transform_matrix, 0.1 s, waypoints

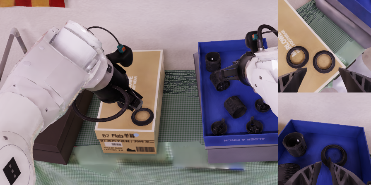R 697 -57 153, 70 21 -68, 25 -97 -4, 17. L 572 195 185, 27 -28 -92, -64 -77 4, 57. Camera -2 3 957, 61 18 -78, 11 -98 -14
right matrix: 0.670 0.248 0.699 0.697 0.141 -0.968 0.209 -0.057 0.729 -0.041 -0.683 0.153; gripper: 0.017
left matrix: 0.721 -0.640 0.267 0.572 -0.579 -0.767 -0.276 0.195 0.381 0.045 -0.923 0.185; gripper: 0.057

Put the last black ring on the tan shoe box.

right matrix: 0.669 0.250 0.700 0.702 0.162 -0.968 0.191 -0.059 0.725 -0.015 -0.689 0.154; gripper: 0.016
left matrix: 0.723 -0.638 0.265 0.572 -0.580 -0.769 -0.268 0.196 0.375 0.040 -0.926 0.185; gripper: 0.058
